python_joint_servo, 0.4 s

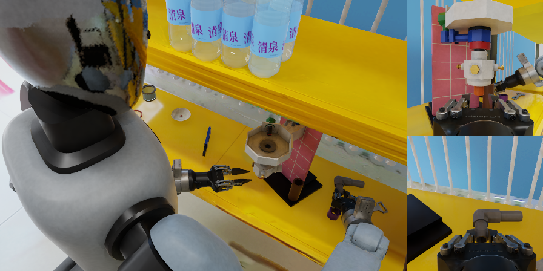R joints -26 61 -9 56 31 -7 -28, 693 -142 15, 66 59 -47, 65 -76 -3, 24. L joints 79 -65 -7 -99 -13 -22 6, 427 50 104, 84 -54 2, -54 -84 -1, 33. Camera -61 -361 924, 42 56 -71, 80 -60 0
right.servo_j([-0.451, 1.070, -0.156, 0.973, 0.535, -0.130, -0.487])
right.gripper.move(0.024)
left.servo_j([1.377, -1.133, -0.126, -1.733, -0.231, -0.387, 0.097])
left.gripper.move(0.033)

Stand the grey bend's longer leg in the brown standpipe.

right.servo_j([-0.454, 1.059, -0.152, 1.002, 0.539, -0.152, -0.483])
right.gripper.move(0.014)
left.servo_j([1.378, -1.132, -0.126, -1.734, -0.232, -0.387, 0.097])
left.gripper.move(0.034)
